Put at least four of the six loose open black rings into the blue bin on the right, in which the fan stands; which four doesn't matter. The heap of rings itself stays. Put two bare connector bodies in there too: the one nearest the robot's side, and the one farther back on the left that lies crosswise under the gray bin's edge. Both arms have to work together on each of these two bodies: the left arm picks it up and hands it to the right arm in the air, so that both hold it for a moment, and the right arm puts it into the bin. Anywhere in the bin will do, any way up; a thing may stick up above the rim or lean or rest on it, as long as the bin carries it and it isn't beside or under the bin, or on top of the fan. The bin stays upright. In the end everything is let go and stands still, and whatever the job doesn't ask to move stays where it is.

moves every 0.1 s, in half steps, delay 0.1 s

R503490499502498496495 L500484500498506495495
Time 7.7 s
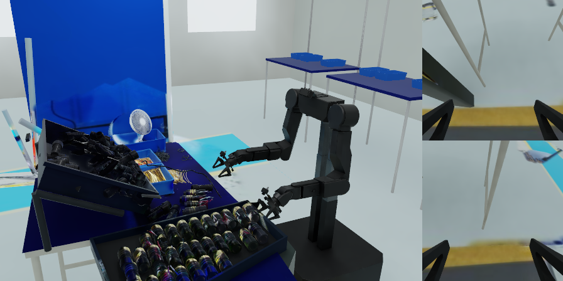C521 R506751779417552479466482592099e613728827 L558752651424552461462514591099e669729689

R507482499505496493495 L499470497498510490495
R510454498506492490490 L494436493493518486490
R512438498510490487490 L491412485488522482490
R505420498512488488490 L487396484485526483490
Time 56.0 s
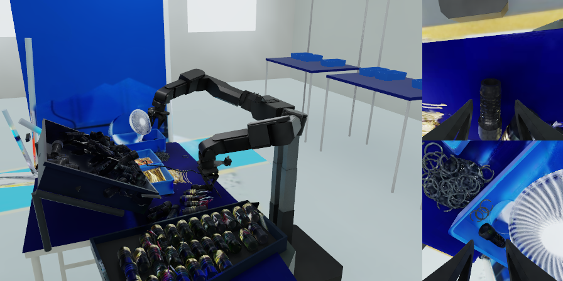C521 R422664736473596498410476538039e480603801 L496691617503598519531517407051e567615602

L500534515
L498518514500504500495e494516498
L497506514500506500495e496512498
L496498516502504501490
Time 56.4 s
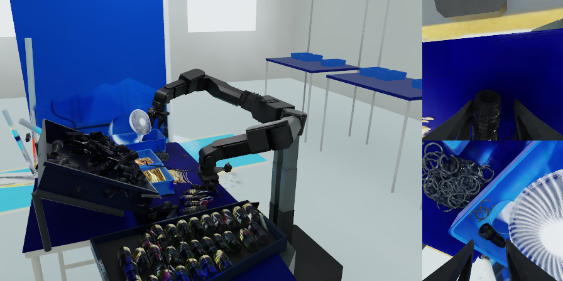C521 R422664736473596498410476538039e480603801 L497698617503598518531517406048e566619601

L497496514502504501490
L497496514502504501490
L497496512500504500490
L498496510500502500490
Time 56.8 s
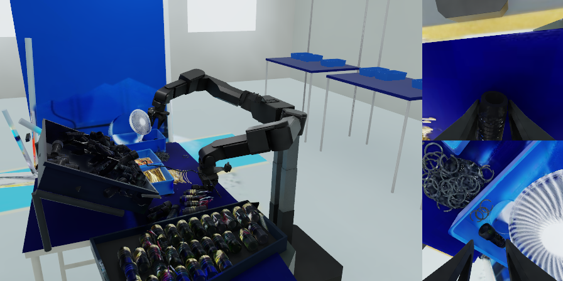C521 R422664736473596498410476538039e480603801 L497698618503598519531517406033e566619601

L498498506500502500490
L498498506500502500490
L497498503500500500495
L497498503500500500495
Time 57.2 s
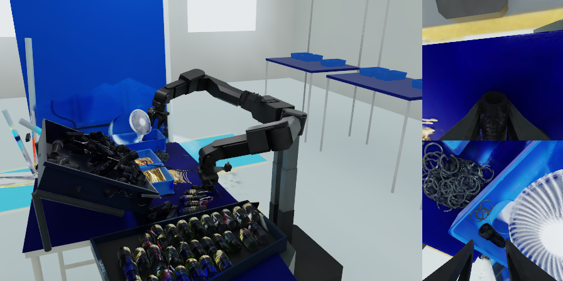C521 R422664736473596498410476538039e480603801 L497698618504598519530517406029e566619601

L497482507500500500495
L498468510500500500505
L495446513
L491428516
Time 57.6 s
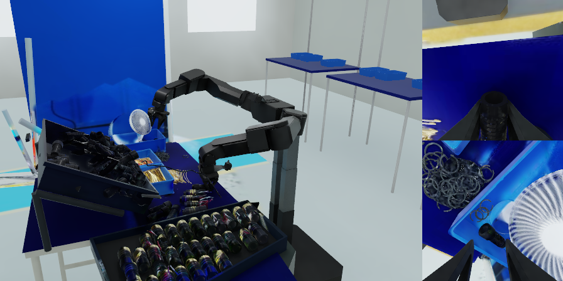C521 R422664736473596498410476538039e480603801 L497696619506598519530516406029e566618601

L489434515
L494448515
L497472507
L497484503
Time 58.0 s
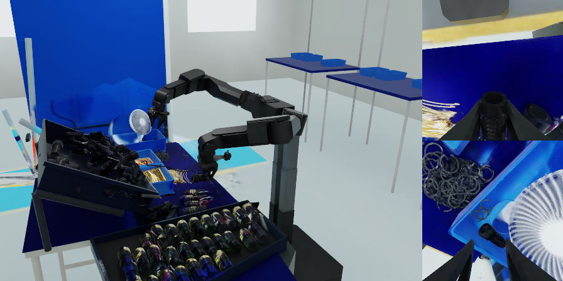C521 R422664736473596498410476538039e480603801 L496686622505598519530516406029e567614602

L497492501
L497492501
L497492501
L497492501
L498496499
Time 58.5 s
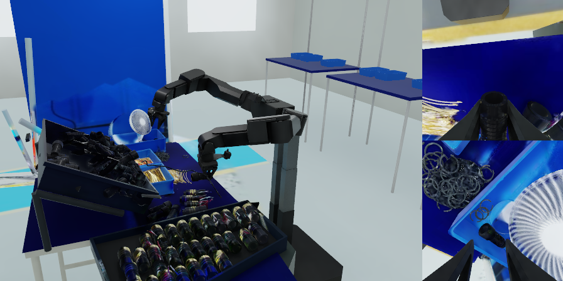C521 R422664736473596498410476538039e480603801 L496685622504598519530517406029e567613602

hold
hold
L491494511497498507500
L484488524495494513500
L474478548493494521500
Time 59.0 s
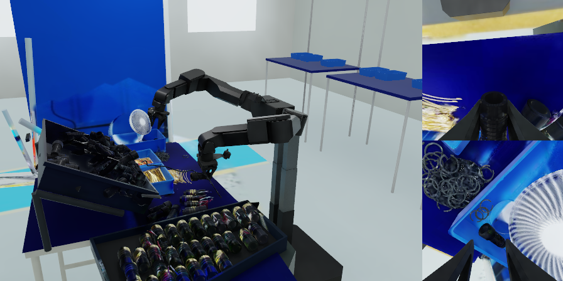C521 R422664736473596498410476538039e480603801 L495684623500599517532516407029e567613602

L464474561489492526500
L480480548493498517500
L479480550493500517500
L469480548490490524500
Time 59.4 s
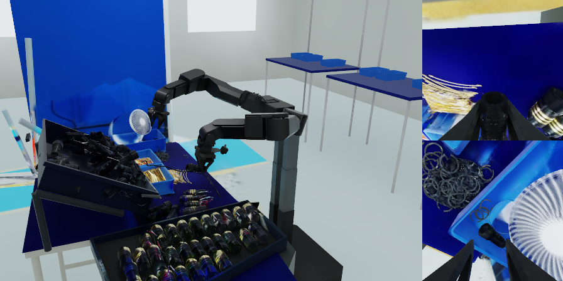C521 R422664737473596498410476538039e480603801 L489680631485598510536515408029e565611604

L476484548493498517500
L477488555493500517500
L471490549491490522500
L482496549496498516500
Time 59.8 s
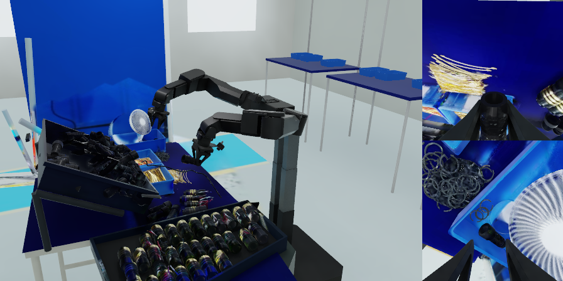C521 R422664737473596498410476538039e480603801 L483675638470595502540515410029e562610605

L479496556494498515500
L471492551491488522500
L476496553496498516500
R509492484498500499523 L477498560496500516500
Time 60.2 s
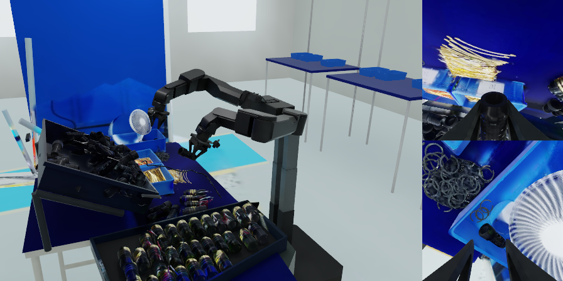C521 R422664736473596498410476537039e480603801 L477672645455589492546515412029e554614608

R517484468497500497523 L469492548490488524500
R517486468498498499513 L479500552497498514500e454530522
R523480455496496498500 L480504559498502510500e454528527
R530474448495498496500 L472488527490490520500
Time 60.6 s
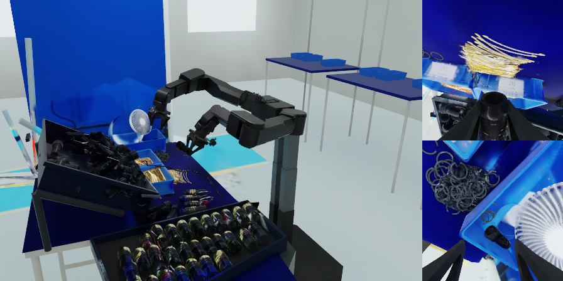C521 R425663732475597497410478538061e480602798 L471670658444582486546516413029e543622613

R533468436494496498500 L469494544496492520500
R536468433493494497500 L468500547492492519500
R535470436493496495500e508470460 L463490532492488520500
R534470438495498496500e509468456 L460490529494486521500
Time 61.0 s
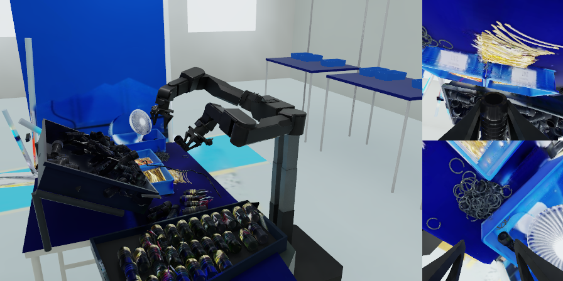C521 R432658720479597492409483537061e480599792 L466668667433571478548518414029e534623620

R529468440498500499500 L462494534494486519500
R531474439495498496500 L465506538495488517500e465462553
R529472439493498495500 L466506531491488518500e471440560
R528466438493500497500 L469492522482488518500
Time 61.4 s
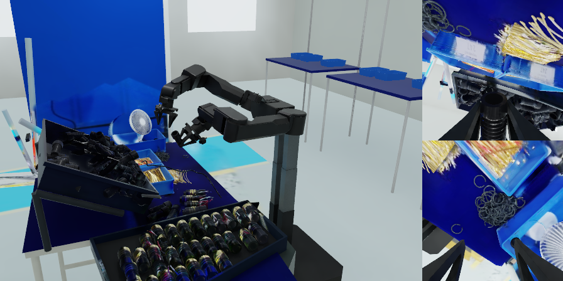C521 R439653708482598490408487536061e481594783 L460666676425559471551524417029e527621629

R525464439493500497500e516470455 L468496530488488519500
R528466438493500497500e517470453 L469504535489488517500
R519466443496500500500 L475504524491490511500e479460561
R525472439493500495500 L479502515494492508500e489452554
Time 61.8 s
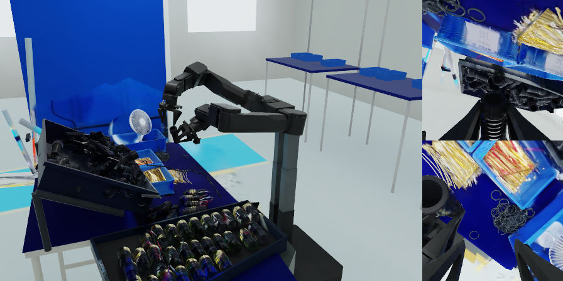C521 R446647695485598486407491535061e484590775 L454665684420546462554525419029e521615641

R524472441493502495500 L482490501489492511500
R516482461 L489500495495494507500
R505504472496500498500 L496508494
R500518474 L497506490e506470518
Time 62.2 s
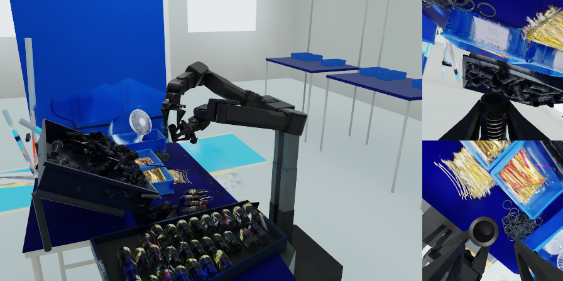C521 R451643686487598483406494534061e485588767 L451663687419541458554526420029e519609648

R501526472495502496500 L498506488e506462522
R504534474 L500496489491500501500
R499526487 L502504496
R497520492 L501508498
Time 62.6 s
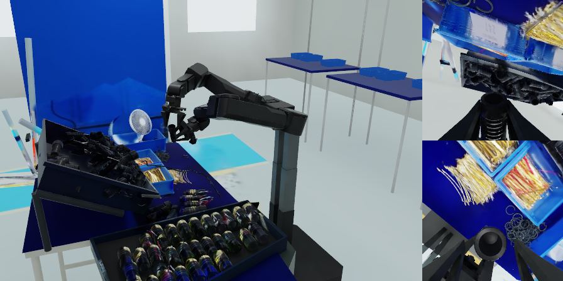C521 R452646681487597482406494534061e484590764 L451663686419540456555525420029e520604651

R493520495 L500506500e504476517
R495526496 Le507470520
R495528496 L500492494
R495528496 L499494497
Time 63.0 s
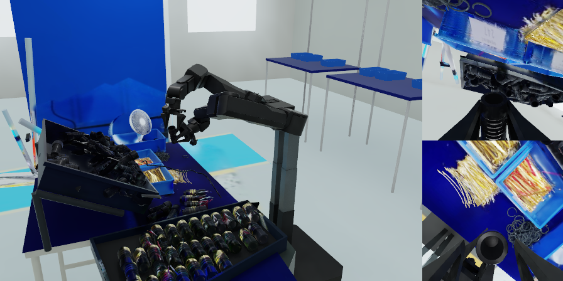C521 R452648680488597481406495535061e484591763 L451664686419540457555524420029e520603653

R494528498
R494526500 Le505478515
R496520500501500498495 Le505478515
R496516500501500498495 L500494500
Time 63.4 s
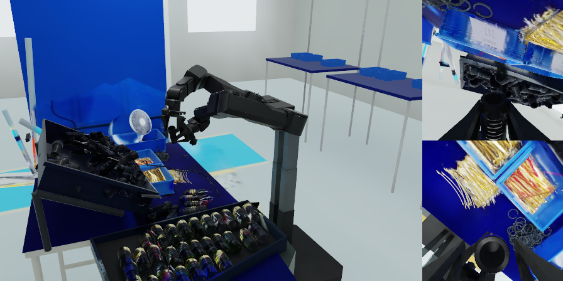C521 R451650680488597480406496535060e483592763 L451664686419541457555525421029e521601653

R496514500501502498490 L500502504
R495514502501502498490 L501504503
R497514501503502499490 L501504503
R497510501500502500490
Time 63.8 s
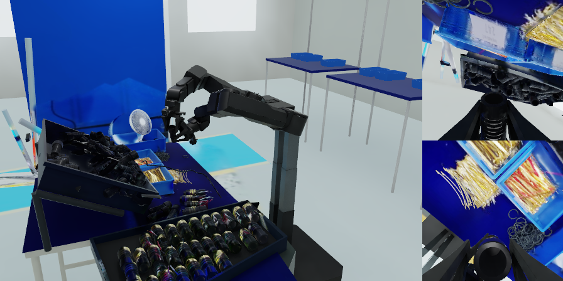C521 R451651679488597480406496535048e483593763 L451663686419540457555525420029e521600654

R498504499500500500490
R500502500500500500490
R500500500500500500490
R502500501500500500495 L498496499
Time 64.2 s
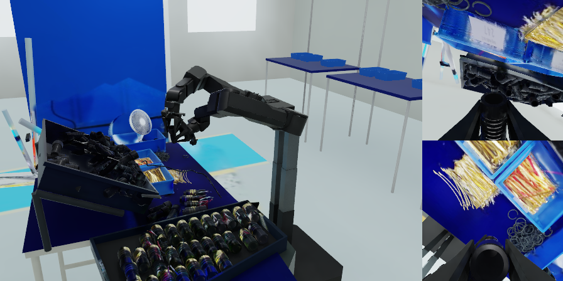C521 R451652680488597481407496535038e483593762 L451664686419540457555525420029e521600655

R500500500500500500495
R500498500500500500495
R500498500500500500505
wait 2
L500498500502500501530
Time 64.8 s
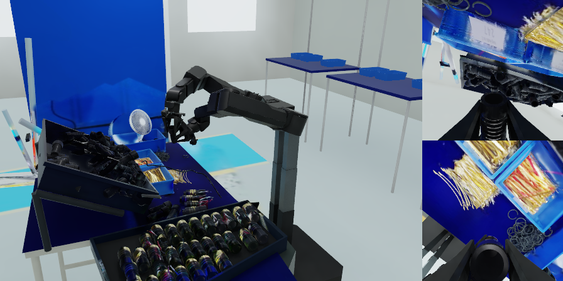C521 R451652680488597481407496535038e483593762 L451664686419541457555525420029e521600655

L500498500502500501530
L500498500500498500520
hold
hold
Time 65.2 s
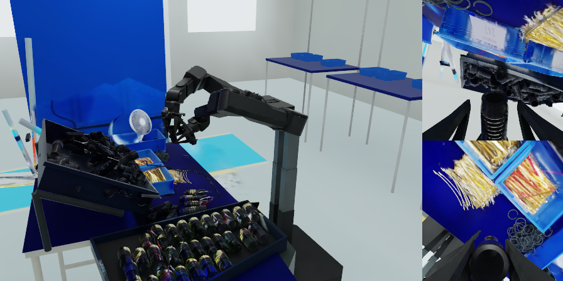C521 R451652680488597481407496535038e483593762 L451664686419540457555525420057e521599655

hold
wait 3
R479500498497500501500 L517492507
R458500496497500503500 L532484517
R449502524492506510500 L534480523
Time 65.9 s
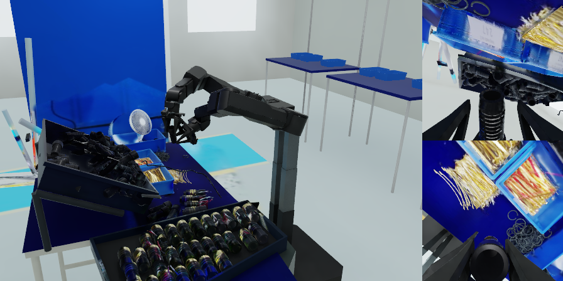C521 R449652679488597480406496534038e482594763 L453663686421541455557525422057e522599655

R456500553488508514500 L531484524
R469500580488506513500 L531488524e515460526
R482496555492504508500 L520492519e515460528
R489488547492500510500 L510494506494506500500
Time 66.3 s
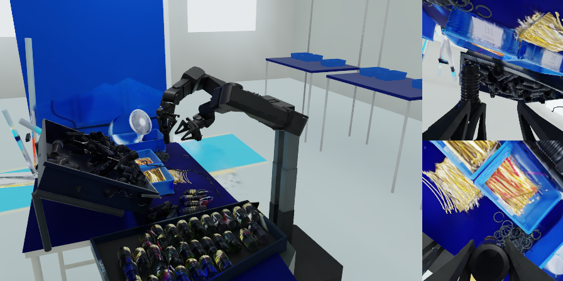C521 R441655688480594473408492538038e480596772 L458659689420541456557527422057e524594657

R485488552489500517500 L504508500
R475492581487504516500e498514599 L504510495
R482492560492504510500e497514570 L504508495e501492507
R492496544489502506500 L504508495e503492508
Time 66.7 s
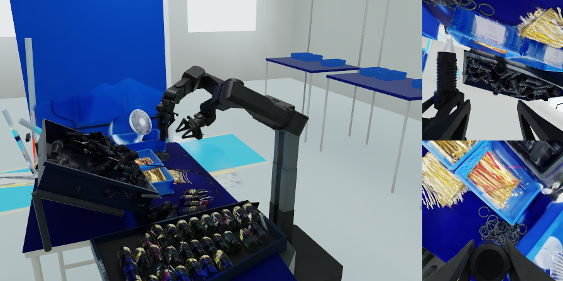C521 R437654697471590469409484539038e480596784 L459658690419540457556526421057e525591659

R489502547489500511500 L503502497
R482504575487504512500 L500496504
R482500555490504509500 L498498504
R489504554492502508500e506524559 L499498502
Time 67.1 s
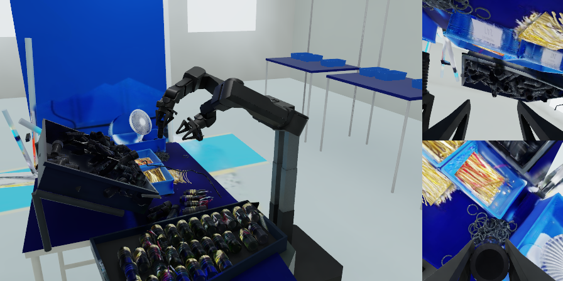C521 R433654709463584461412482544038e481600799 L459660690420541456556525421057e525590660

R484500554490502513500e509528567
R480506574485504511500
R485504552491504507500
R491504548491502507500
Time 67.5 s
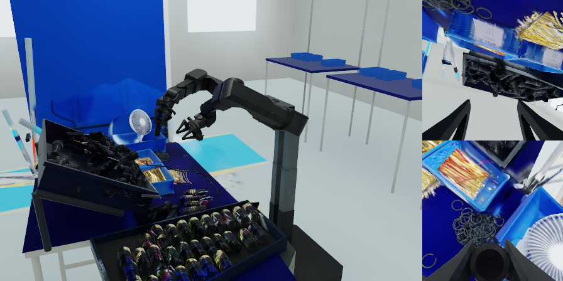C521 R428654720455578456415477547038e483605811 L459660690420541457555525421057e525590660

R487504553488500513500
R479512578487506510500
R483512556491506505500
R493536532497502503500e505534530
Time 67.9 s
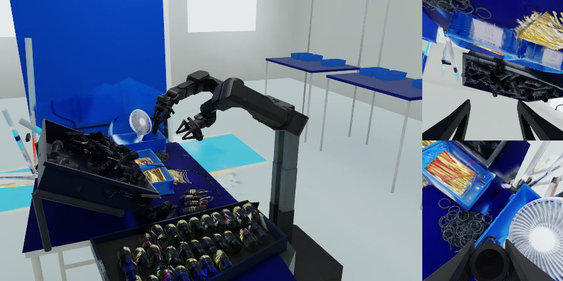C521 R425654729449570451417474550038e486608820 L459660690420541457556525421057e525590660

R497556523495498507500
R501556524
R500554522
R500560504
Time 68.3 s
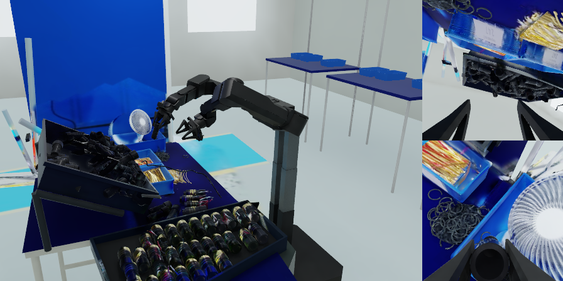C521 R423664735446567449418474551038e487615825 L459660690420541457555525421057e525590660

R506552502
R507544505
R502524501
R502518501499502502514
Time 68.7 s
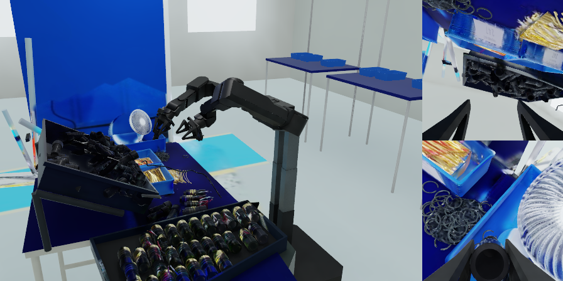C521 R423672735447568449418474551038e485618825 L459660690420541457555525421057e525590660

R504510502500500500508e498512504
R504502500
hold
R498498504
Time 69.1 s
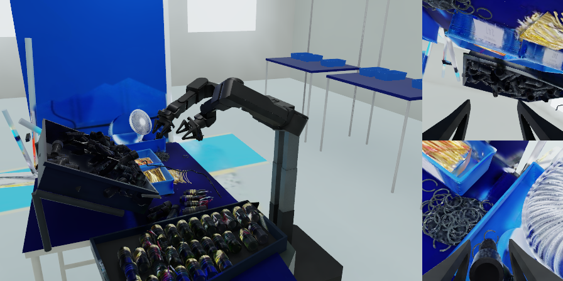C521 R423675735446567449418474551047e485620825 L459660690420541457555525421057e525590660

R498498504
R500498504
R500498504
R504486502
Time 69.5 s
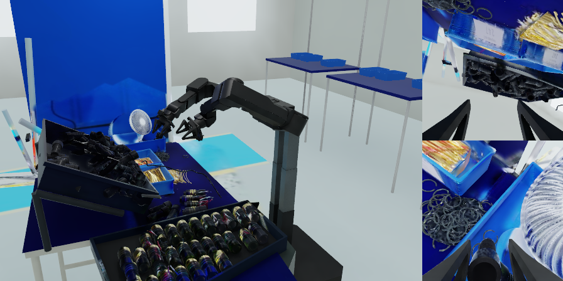C521 R423674735446567449419474552046e485620825 L459660690420541457555525421057e525590660

R505472498
R507456494
R507446494
R505448493
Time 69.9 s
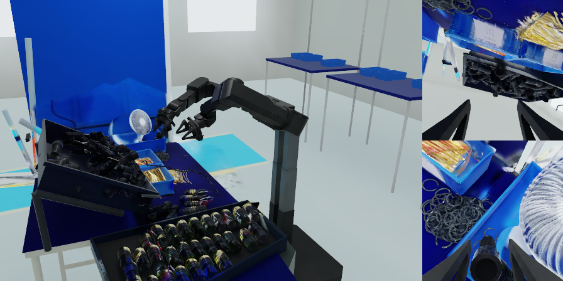C521 R424673736447568450418474552046e485619826 L459660690420541457555525421057e525590660

R506460496
R504468495
R504468495
R504468495
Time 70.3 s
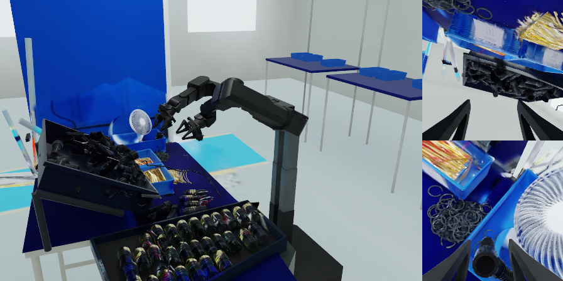C521 R425667735446568450419474552046e487617826 L459660690420541457555525421057e525590660

R504468495
R504468495
R504472495
R502478496
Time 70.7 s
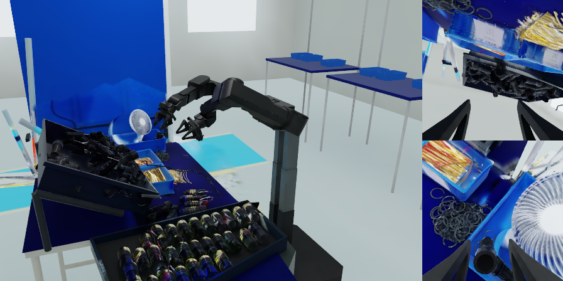C521 R426663735446568450419474552046e487616827 L459660690420541457555525421057e525590660

R502482496
R501484498
R501484498e501504503
R499484497e501504503
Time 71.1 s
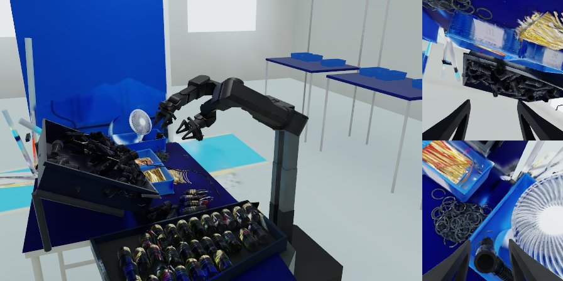C521 R426663735446568450418474552046e487616827 L459660690420541457555525421057e525590660

R499492497
R502506501
R501506503
R502504501
hold
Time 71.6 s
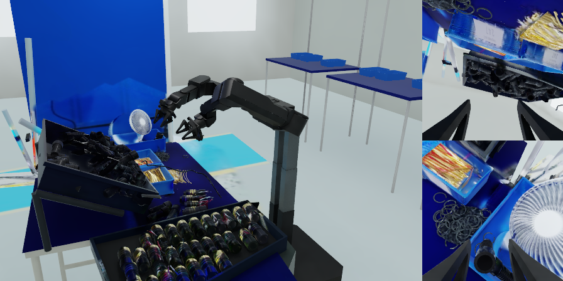C521 R426660734446566449419473552046e488616827 L459660690420541457555525421057e525590660

hold
hold
hold
hold
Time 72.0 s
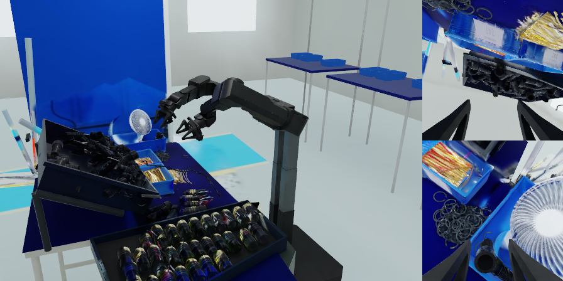C521 R426661734446567449419474552046e487616827 L459660690420541457555525421057e525590660

hold
hold
hold
hold
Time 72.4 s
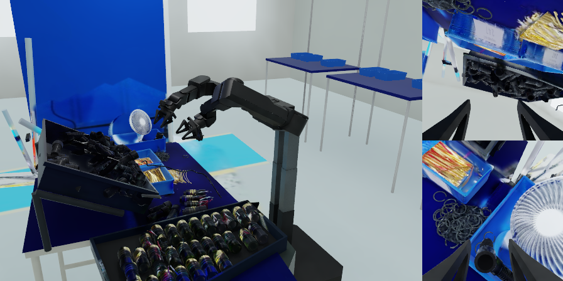C521 R426661734446567449419474552046e487616827 L459660690420541457555525421057e525590660

hold
hold
hold
hold
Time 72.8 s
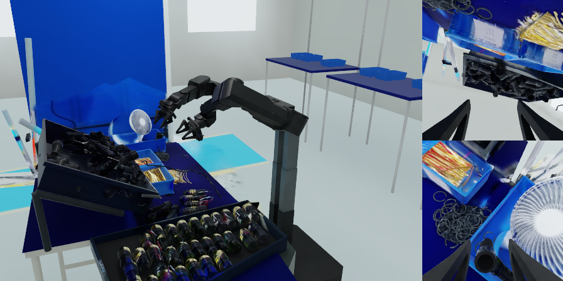C521 R426661734446567449419474552046e487616827 L459660690420541457555525421057e525590660

hold
hold
hold
hold
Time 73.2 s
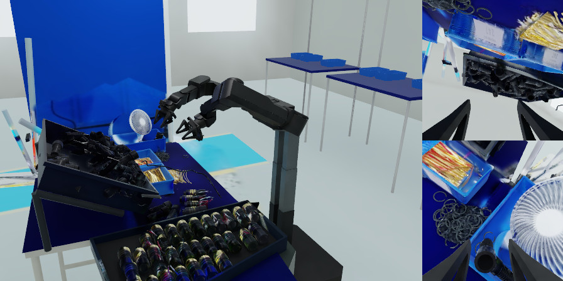C521 R426661734446567449419474552046e487616827 L459660690420541457555525421057e525590660

done
